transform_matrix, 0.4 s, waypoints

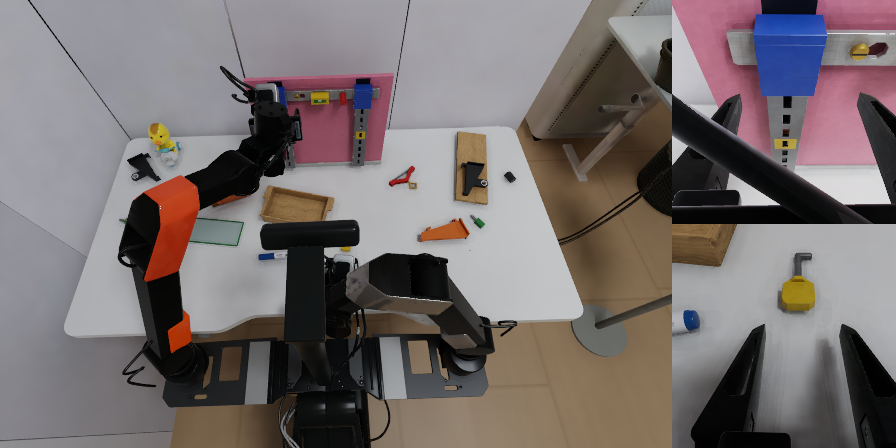R 189 -60 25, 91 -14 -38, -16 -99 0, 46. L 460 73 253, 96 -2 -26, -2 -100 3, 74. Camera -147 -32 806, 49 -1 -87, -5 -100 -1
right matrix: 0.377 -0.155 0.913 0.189 -0.060 -0.988 -0.143 -0.060 0.924 -0.001 -0.382 0.025; gripper: 0.046
left matrix: 0.265 -0.015 0.964 0.460 0.023 -1.000 -0.022 0.073 0.964 0.028 -0.264 0.253; gripper: 0.074

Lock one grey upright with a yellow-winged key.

right matrix: 0.358 -0.154 0.921 0.226 -0.052 -0.988 -0.146 -0.063 0.932 0.004 -0.362 0.013
left matrix: 0.265 -0.016 0.964 0.460 0.022 -1.000 -0.022 0.073 0.964 0.027 -0.265 0.252; gripper: 0.075
